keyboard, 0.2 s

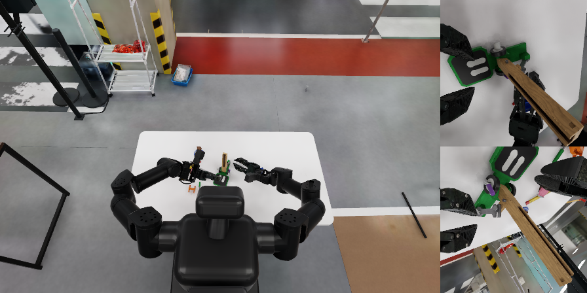R 104 1330 743, -71 34 61, 18 -75 63, 17. L -3 1326 636, 69 70 19, 66 -49 -57, 48. Camera 1384, 1 84 54, 100 -1 0

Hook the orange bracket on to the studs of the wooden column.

R> x1 L> a7 r2 s2 i3 e8 j1
